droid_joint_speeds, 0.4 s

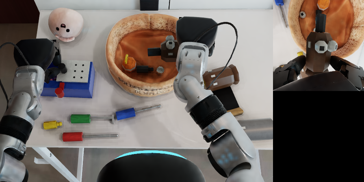R joints -55 -11 34 33 -64 43 30, 430 -77 116, 10 5 -99, 99 11 10, 48, tips -17 56 129, -18 113 126, -50 44 58. L joints -39 46 -37 28 28 15 -5, 400 237 76, 12 -15 -98, 98 -13 14, 4, tips 6 79 119, 8 90 125, 46 41 54. Camera 1 3 849, 40 4 -92, 3 -100 -3

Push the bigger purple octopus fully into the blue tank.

[0.00, 0.00, 0.00, 0.00, 0.00, 0.00, 0.00, 1.00, 0.000, 0.000, 0.000, 0.000, 0.000, 0.000, 0.000, 0.000, 0.000, 0.01, -0.03, -0.03, -0.17, 0.05, 0.19, -0.07, 0.99, 0.000, 0.000, 0.000, 0.000, 0.000, 0.000, 0.000, 0.000, 0.000]
